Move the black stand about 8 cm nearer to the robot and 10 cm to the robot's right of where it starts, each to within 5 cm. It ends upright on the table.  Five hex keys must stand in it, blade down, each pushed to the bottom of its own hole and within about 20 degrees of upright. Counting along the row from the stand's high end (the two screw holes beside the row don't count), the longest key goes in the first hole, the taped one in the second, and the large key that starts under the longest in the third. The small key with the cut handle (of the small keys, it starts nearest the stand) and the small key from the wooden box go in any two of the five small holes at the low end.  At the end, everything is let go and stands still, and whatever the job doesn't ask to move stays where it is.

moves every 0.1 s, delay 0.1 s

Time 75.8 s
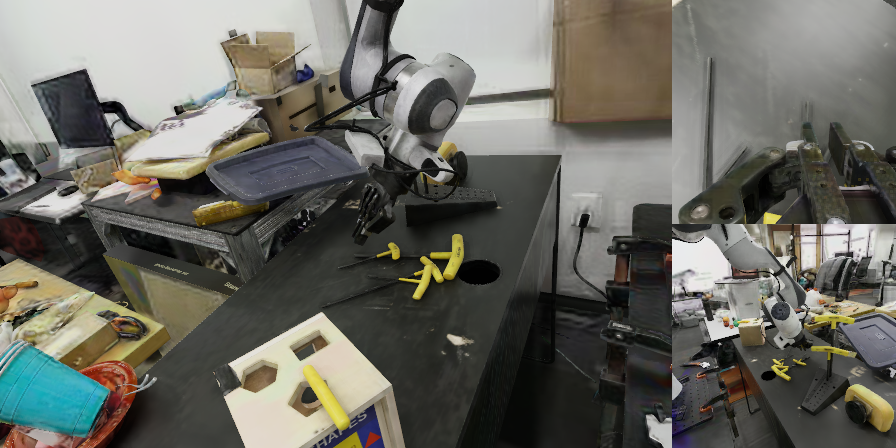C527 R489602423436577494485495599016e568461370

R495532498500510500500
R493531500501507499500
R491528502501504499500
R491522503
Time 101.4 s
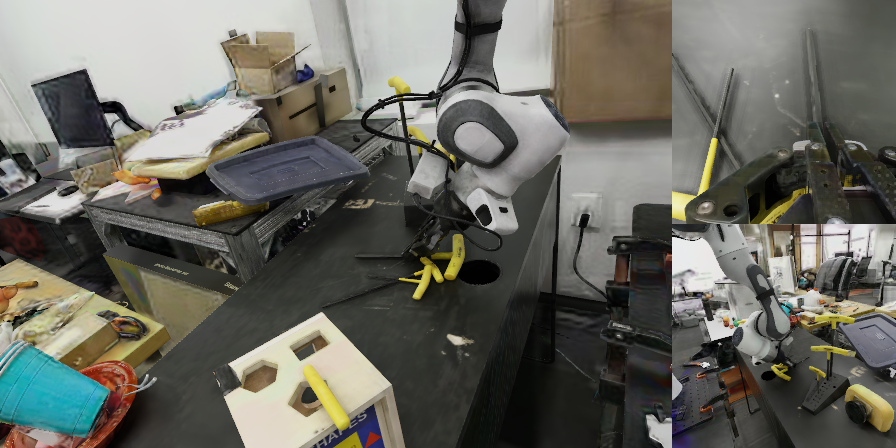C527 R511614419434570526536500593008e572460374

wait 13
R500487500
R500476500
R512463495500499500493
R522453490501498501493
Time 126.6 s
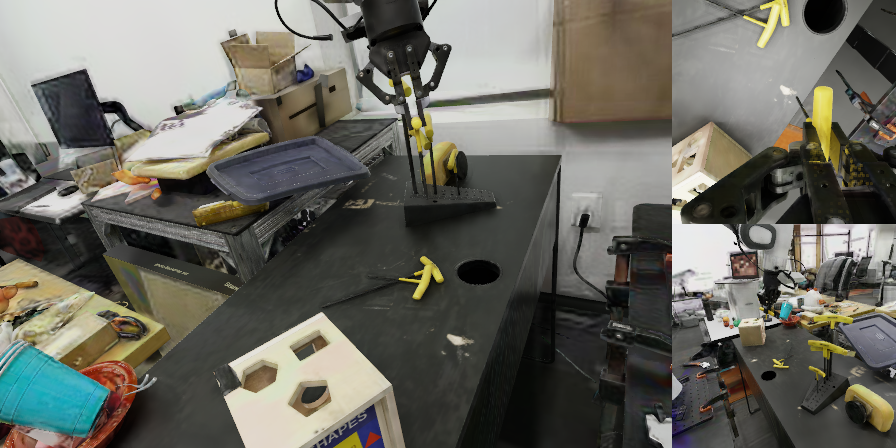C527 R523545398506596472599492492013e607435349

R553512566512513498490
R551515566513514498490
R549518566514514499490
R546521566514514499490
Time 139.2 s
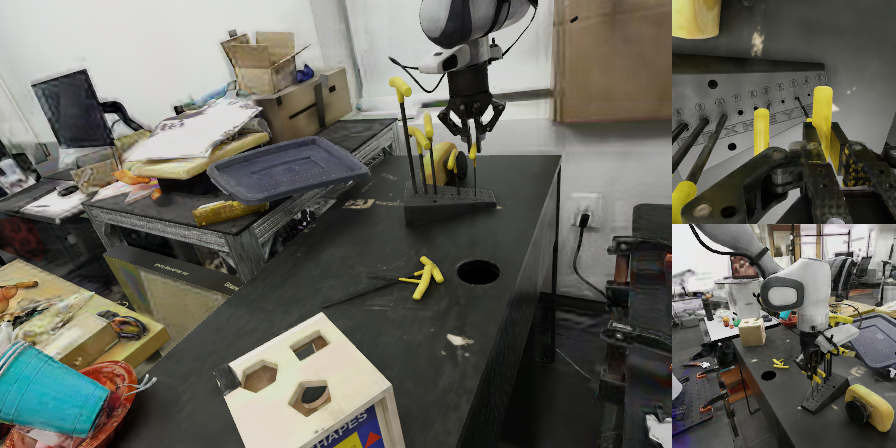C527 R557585461503600499592497462013e595448376

R500504500
R500499501
R501495501
R501493500
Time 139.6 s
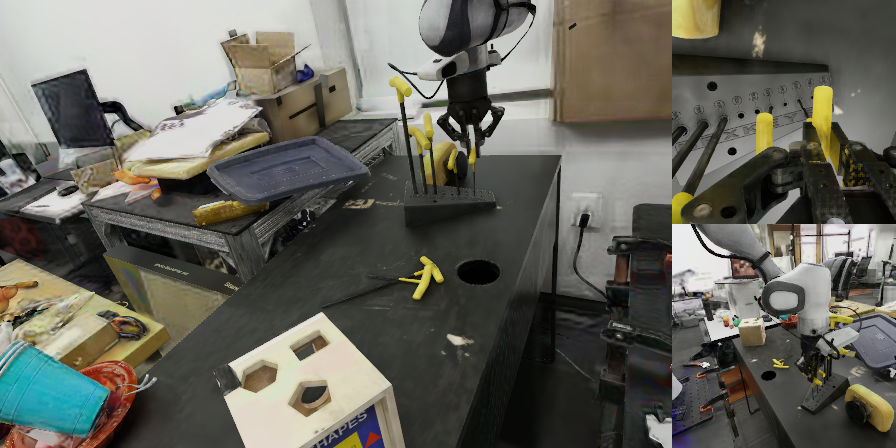C527 R557587461503600499593497462013e594449377

R501494500
R501494500
R501497500
R501501500
R501504499
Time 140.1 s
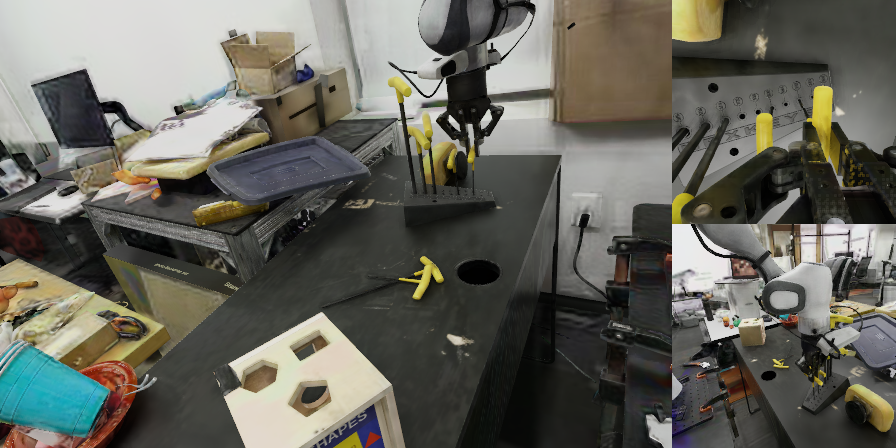C527 R557587462502600500592498462013e594449377

R501507499
R501509499
R501511498
R501510498
R501510499
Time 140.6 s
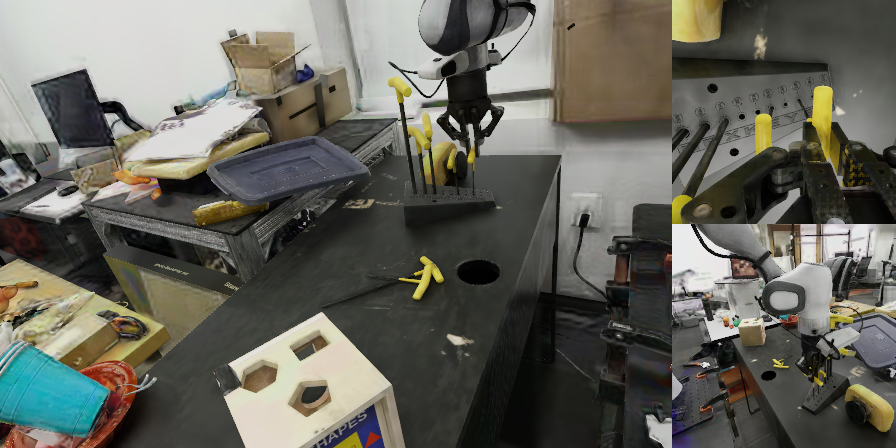C527 R557587462502600499592498461013e594449378

R501508499500500500514
R501507498500500500507
R501507498500499500507
R501507498
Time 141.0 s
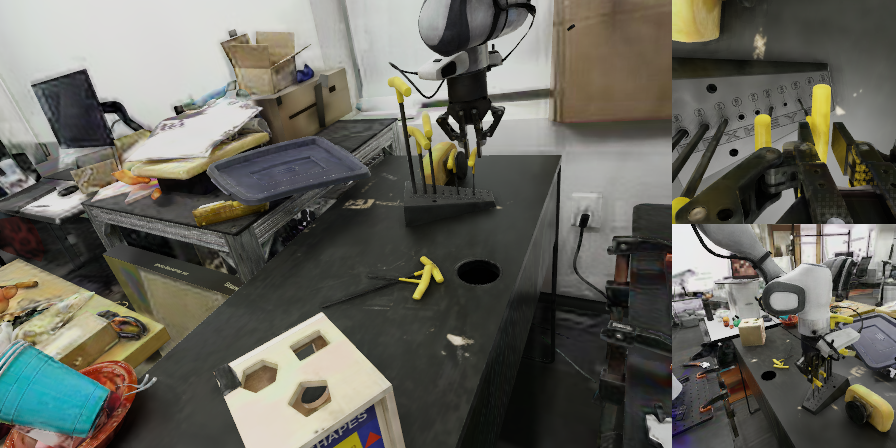C527 R557588461502600499592498461020e594449378

R501507498
R501507498
R501507498
R501506499
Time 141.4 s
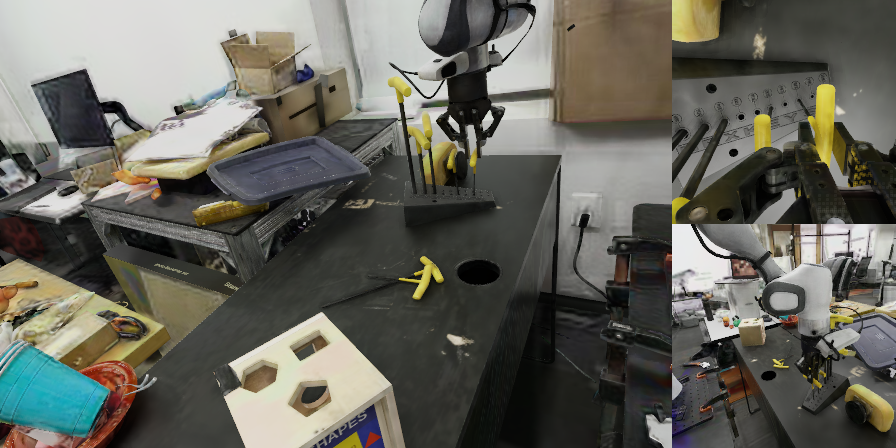C527 R557588461502600499592498461020e594449378

R501505499
R500503499
hold
hold
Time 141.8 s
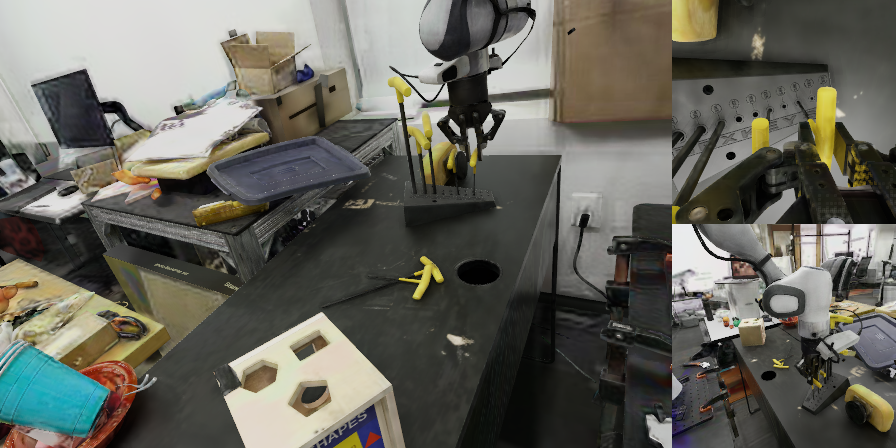C527 R557589461502600499592497461020e593450378

hold
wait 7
R501486499
R501474499
R509460497
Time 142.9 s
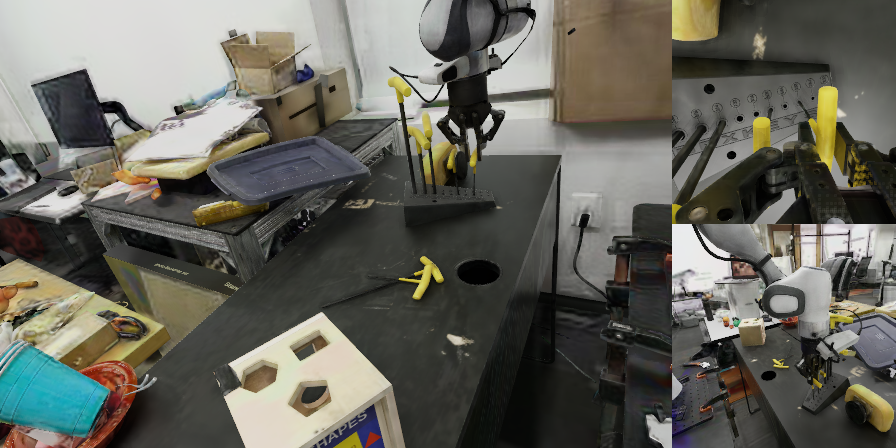C527 R557589462502600500592498462020e594449378

R518450494
R524452491
R527458490498500498500
R522473490498500497500
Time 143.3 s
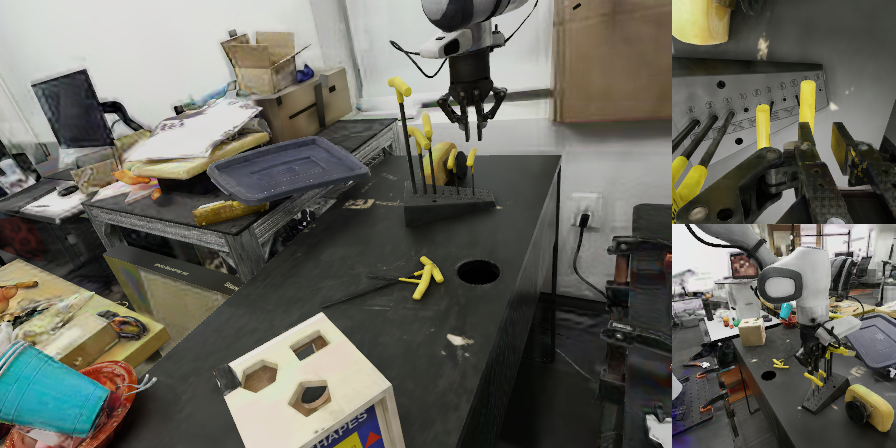C527 R558577462500600501592500461020e598445373

R516486492498500497500
R511495493498499497500
R508499495498499496500
R508499496498499496500
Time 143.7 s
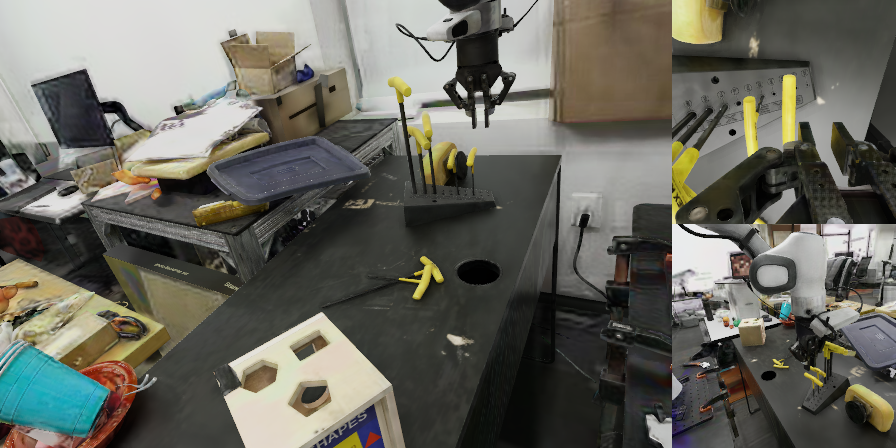C527 R561572461499600501592501461020e602442369

R507498497498500497500
R505498499
R503497500
R500497501
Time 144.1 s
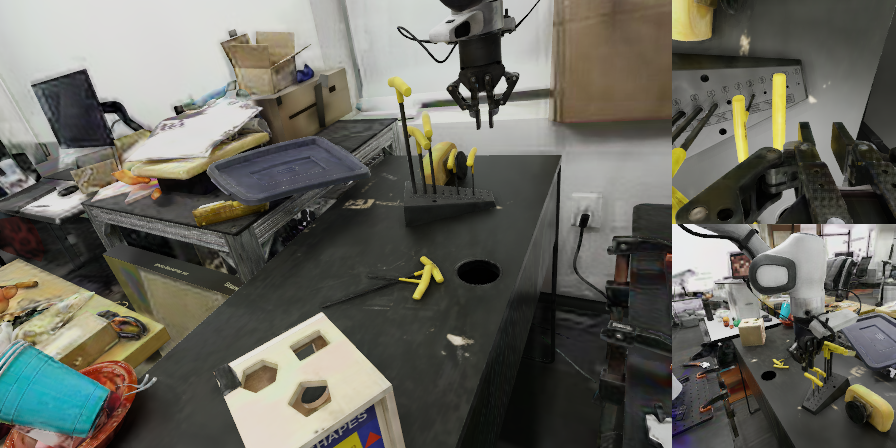C527 R563572460501600499592498462020e602442369

R498498501
R497499501
R498500502
hold
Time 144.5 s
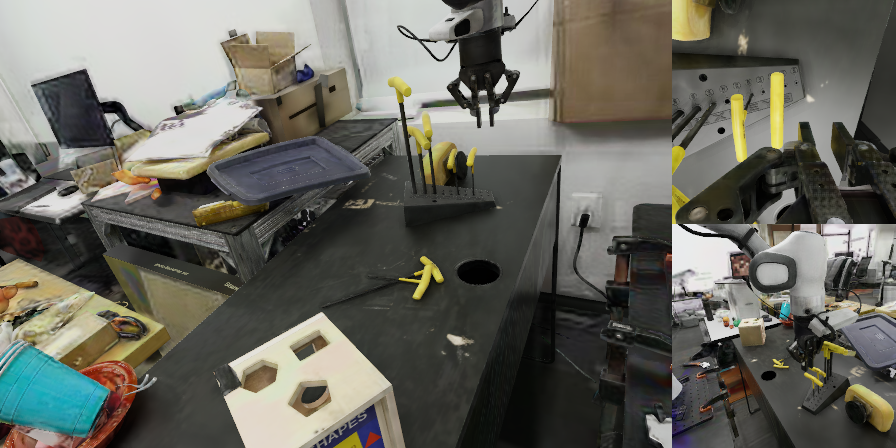C527 R563572459502600499592498462020e602442369

hold
hold
hold
hold
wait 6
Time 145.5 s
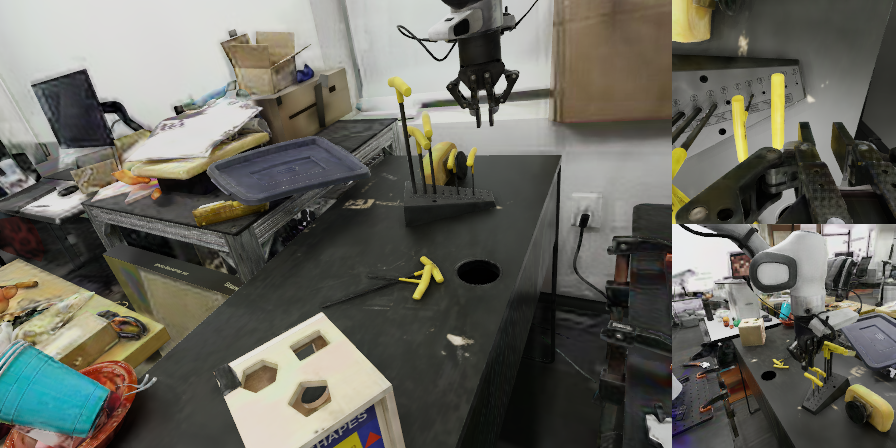C527 R563572460502600499592498461020e602442369

hold
hold
hold
hold
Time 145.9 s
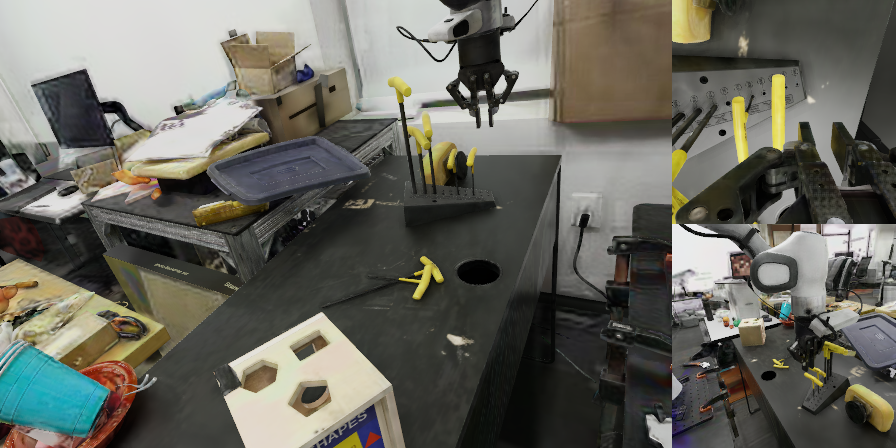C527 R563572460502600499592498461020e602442369

hold
hold
hold
hold
